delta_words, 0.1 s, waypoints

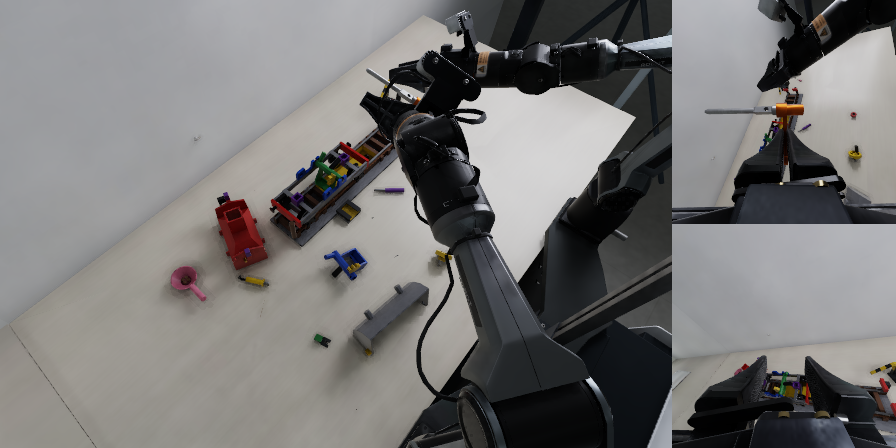R 119 494 626, -90 28 32, 42 42 80, 50. L 112 454 456, 7 62 78, 85 38 -37, 5. Camera 797, 0 85 52, 100 0 0

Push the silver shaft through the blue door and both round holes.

R right 29 up 40 near 62 tipnear 8 ccw 6 tipleft 17 close 1 L up 1 tipaway 0 close 5
